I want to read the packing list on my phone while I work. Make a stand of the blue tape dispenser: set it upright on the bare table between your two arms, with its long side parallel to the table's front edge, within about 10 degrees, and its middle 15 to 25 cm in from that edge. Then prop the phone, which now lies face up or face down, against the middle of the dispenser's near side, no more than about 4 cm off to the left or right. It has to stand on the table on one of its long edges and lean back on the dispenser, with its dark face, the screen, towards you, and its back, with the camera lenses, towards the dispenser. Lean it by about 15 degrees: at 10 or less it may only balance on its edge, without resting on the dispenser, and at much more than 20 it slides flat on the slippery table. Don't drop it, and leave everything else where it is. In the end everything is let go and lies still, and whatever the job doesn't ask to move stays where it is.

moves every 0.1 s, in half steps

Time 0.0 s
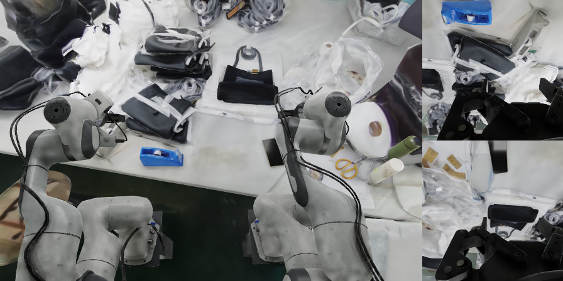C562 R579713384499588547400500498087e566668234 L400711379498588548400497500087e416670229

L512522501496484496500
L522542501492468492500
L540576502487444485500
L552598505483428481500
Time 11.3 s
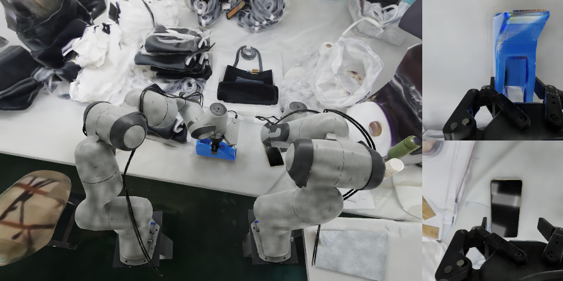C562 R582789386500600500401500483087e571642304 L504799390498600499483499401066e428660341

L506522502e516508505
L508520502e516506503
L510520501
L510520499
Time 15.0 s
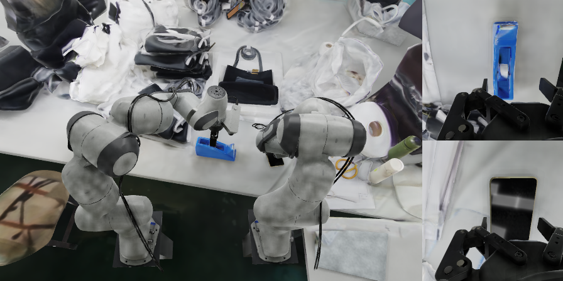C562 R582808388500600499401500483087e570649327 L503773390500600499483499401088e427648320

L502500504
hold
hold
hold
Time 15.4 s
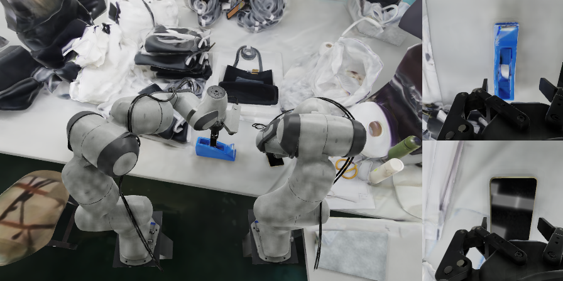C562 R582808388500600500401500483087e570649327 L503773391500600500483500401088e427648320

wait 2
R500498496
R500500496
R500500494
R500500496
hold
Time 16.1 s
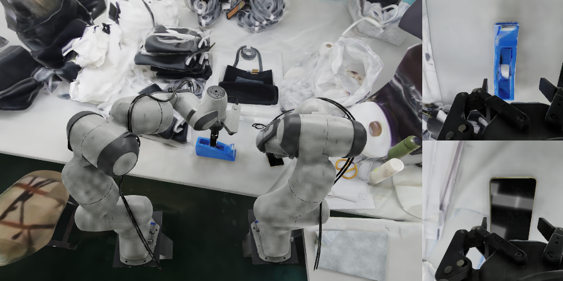C562 R582808387500600500401500483087e570648327 L503773391500600500483500401088e427648320

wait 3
R502506500500498500500
R502512500
R500514500
R500518502
R500524504
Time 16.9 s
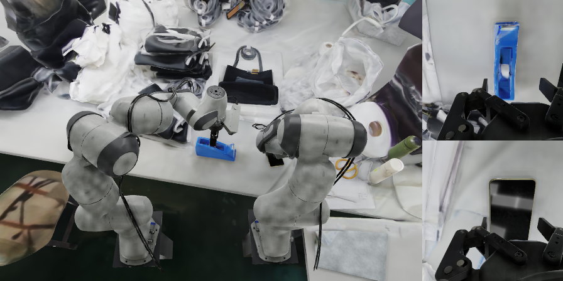C562 R582808387500600499401500483087e571648327 L503773391500600500484500401088e427648320

R502524506
R502528506
R502532506
R502530508
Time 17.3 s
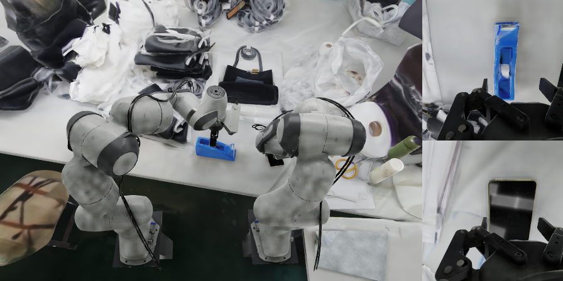C562 R582810386500600499401500483087e571649328 L503773391500600500484500401088e427648320

R502526508
R505520510
R505516510
R505516512
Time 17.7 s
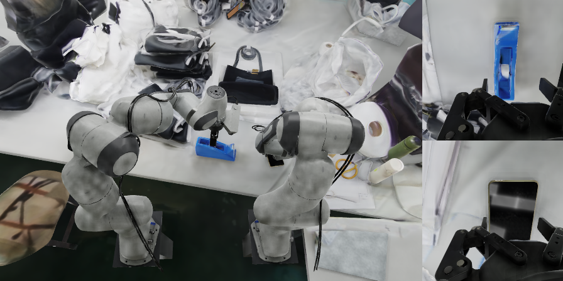C562 R582811386500600500401500483087e571650330 L503773391500600500484500401088e427648320

R503514510
R503512510
R500508508
R500504504
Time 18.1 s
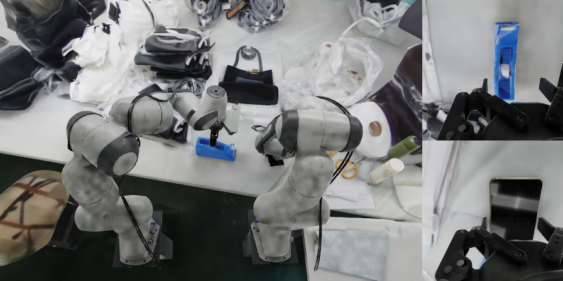C562 R582813387500600500402500482087e571651332 L503773391500600500484500401088e427648320

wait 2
R500496498
R500496498
R500496498
R500496498
R500496498
R500496498
R500496498
R500496498
R500496498
R498496498
R498496498
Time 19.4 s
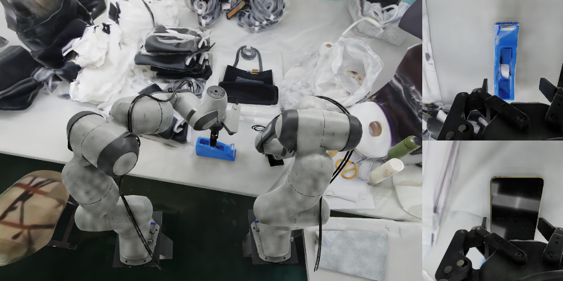C562 R582813388500600500402500482087e571651333 L503773391500600500483500401088e427648320

R498496498
R498498496
R498500496
R498500494
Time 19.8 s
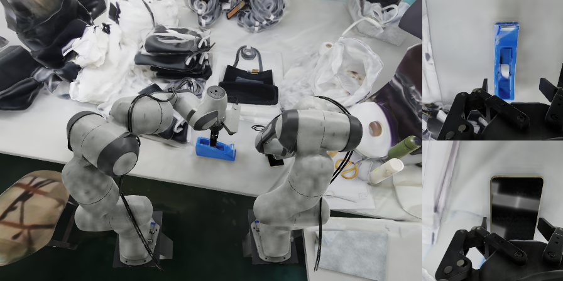C562 R582813388500600500402500482087e571651332 L503773391500600500483500401088e427648320

R500500496
hold
hold
hold
hold
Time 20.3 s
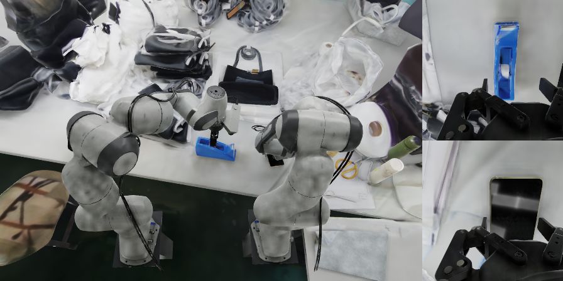C562 R582813388500600500402500482087e571651332 L503773391500600500483500401088e427648320

R500500500500500500460
R500500500500500500460
R500500500500500500460
R500500500500500500460
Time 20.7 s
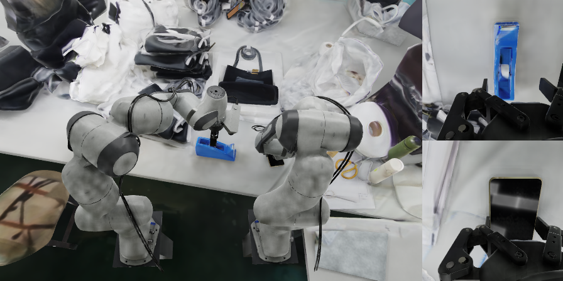C562 R582812387500600500402500482077e571651332 L503773391500600500483500401088e427648320

R500484500500500500460 L495486510506514494494
R500468500500500500460 L489472519511528487494
R492428502500500506490 L476450531521548477486
R486390505499502512490 L462438536527558474491
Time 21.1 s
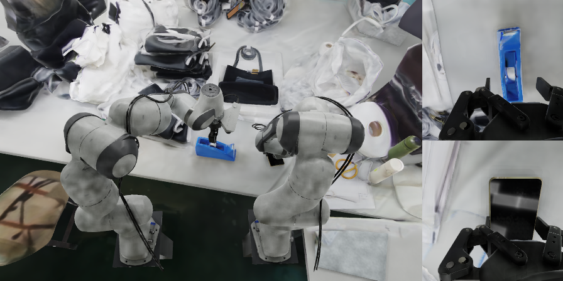C562 R581809387499600499402499482077e571649328 L505769395511599503470506405076e427647317

R488400505501502510490 L456444529525548481492
R478376507501504518490 L451446525527550484490
R482410505503504516490 L463458514523540489490
R472392506501504522490 L465456516525546485490
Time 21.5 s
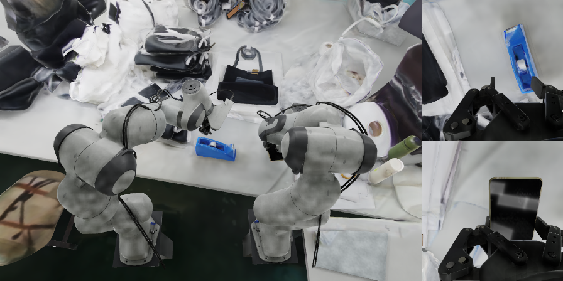C562 R578794388491600498402491484077e570644313 L501761400524596510450522416063e427644307

R480422505501502516490 L469464514521538489500
R455410513499504524490 L467460522523544485491
R465434516501504518490 L477468517519536487491
R439418526500506528490 L481462521521546481493
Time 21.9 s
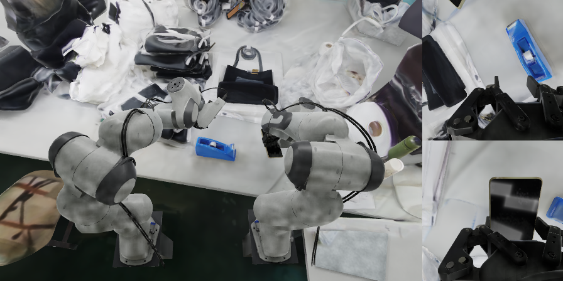C562 R573784388480598498403480486077e570642302 L497756404535592515438535430053e428643301

R453440525499504520490 L487472513517538485500
R420438535498506528490 L497476522521550479495
R394440542498508534490 L510480529525562475495
R363446548496508540490 L524482539526574468489
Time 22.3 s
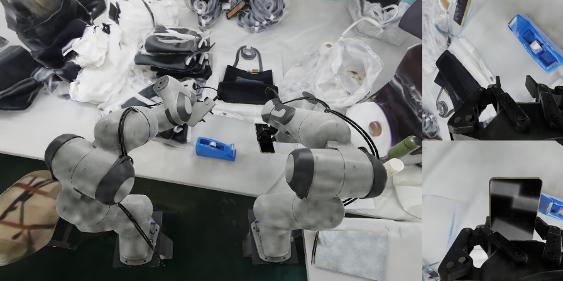C562 R560775390465594497407465489077e570642298 L495752409548586517427549452048e426643301

R347454553496508542490 L535484550528582464494
R341462555496508542490 L549494555526580462491
R341472557494508542490 L559506559524576461500
R343480559492508541490 L567524544514554469500
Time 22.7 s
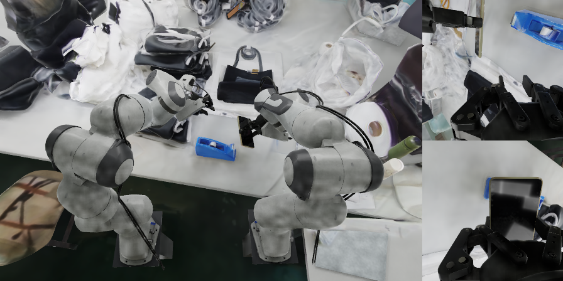C562 R536768395444583499417445493077e569642301 L499750415564577508424564488038e424645311

R343486561492508541490 L568536532507534478500
R373494557492508533490 L567542518499520484500
R401500550493506524490 L569540508497512488500
R444506541495504514490 L560532505498506492500
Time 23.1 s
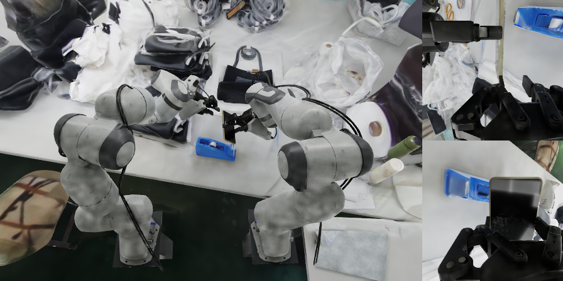C562 R517765399431572499428431497077e566643307 L505756418568573503427568497038e423648322

R472508534496502508490 L552526505500504494500
R490508527 L538514506500502494500
R495508522 L526506506500502494500
R499506520 L518502507498502494500
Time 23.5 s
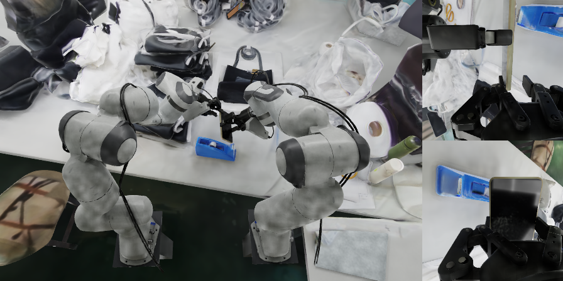C562 R514765401429571498429429497077e566643310 L509759418569573502427569498038e423650325

R499508520 L516500505
R499508518 L516500505
R501508514 L514502503
R500506508 L514502503
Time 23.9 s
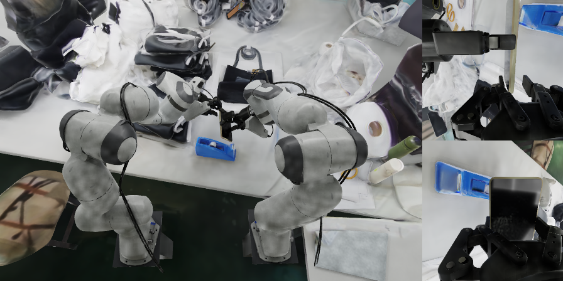C562 R514766403429571498429429497077e565644312 L510759418569572502428569498038e423650326

R502502504 L510502501
L506500502
R500496498
R500496496 L498496498
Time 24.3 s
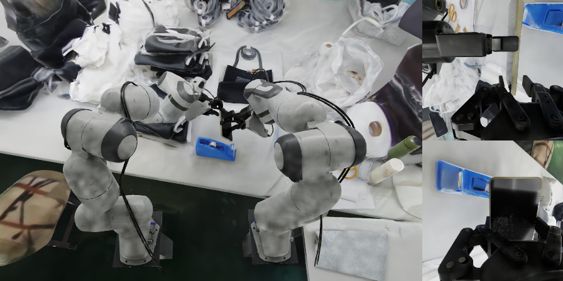C562 R515766404429570498430429498077e565644314 L511759419570571501429570498038e423651328

R498496496 L496496496
R498496496 L498498496
R500496496 L498498494
R500496496 L498498494
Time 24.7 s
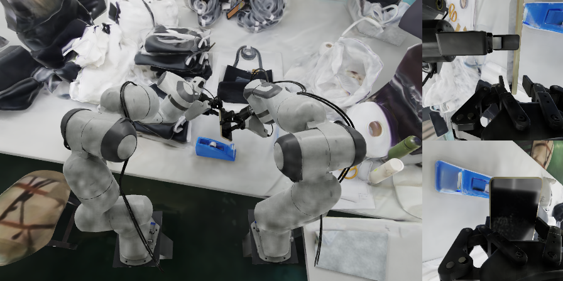C562 R514766403429570498430429498077e565644313 L511759419570571501429570498038e423651328

R502496496 L498498494
R502496496 L498498494
R502496496 L498498496
R502498496 L498498496
R502500496 L496498496
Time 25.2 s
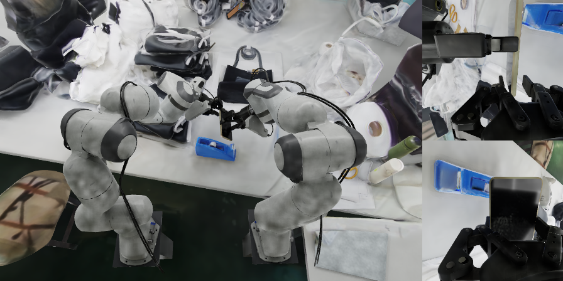C562 R514766404429570498430429498077e565644313 L511759419571571501429571498038e423651328

R502502494 L496498498
R502502494 L496498498
R502502496
hold
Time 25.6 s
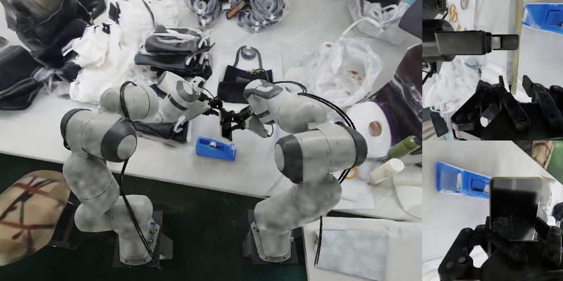C562 R514766403429570498430429498077e565644313 L511759419571571501429571498038e423651328

hold
L498502496
L498502496
hold
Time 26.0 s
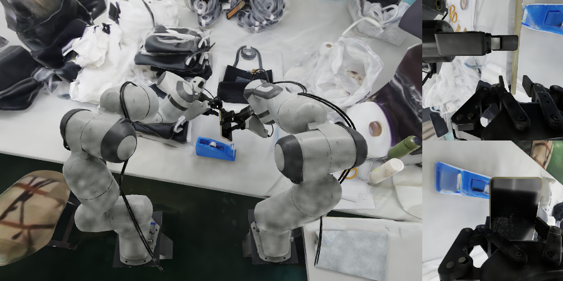C562 R514766403429570498430429498077e565644313 L511759418570571501429570498038e423651327

hold
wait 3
L502500508502504500500
L505498514504510502500
L509496523508518502500
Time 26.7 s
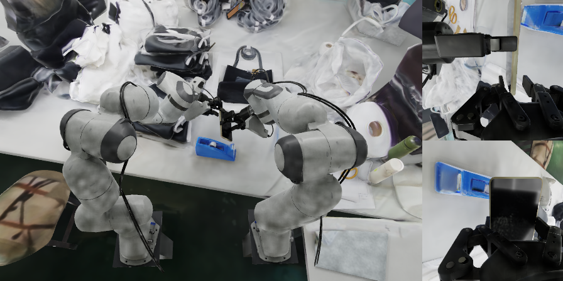C562 R514766403429570498430429498077e565644313 L511759418570571500429570500038e423651327

L512496533510526501500
L512498537510524501500
L514506537506522502500
L514512531504514500500
